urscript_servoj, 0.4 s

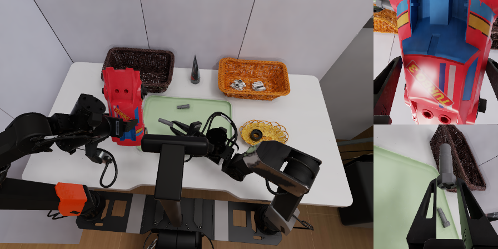R joints 57 104 -28 -69 -1 -50, 248 34 147, 56 82 -13, 60 -29 75, 20. L joints -55 70 -77 50 25 145, 207 181 243, 68 -29 -67, 22 96 -18, 90. Camera -109 -34 799, 49 3 -87, 8 -100 1
servoj([0.9870, 1.8106, -0.4892, -1.2118, -0.0235, -0.8733]) # right
rq_move(200) # right
servoj([-0.9605, 1.2265, -1.3357, 0.8696, 0.4387, 2.5384]) # left
rq_move(10) # left

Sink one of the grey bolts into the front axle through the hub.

servoj([0.9344, 1.7816, -0.4490, -1.2788, 0.1982, -1.1139]) # right
rq_move(244) # right
rq_move(119) # left
